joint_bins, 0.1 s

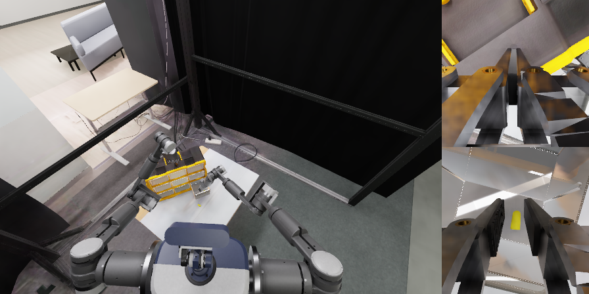R joints -31 113 36 -24 35 60 1, 585 101 69, 26 23 -94, 65 -76 0, 21. L joints -143 -93 123 -88 -23 123 -35, 610 261 332, 21 -3 -98, -12 -99 0, 0. Camera -101 -67 1355, 65 4 -76, 5 -100 0

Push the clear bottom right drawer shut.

128 125 126 119 128 134 131 74 128 128 128 128 128 128 128 0
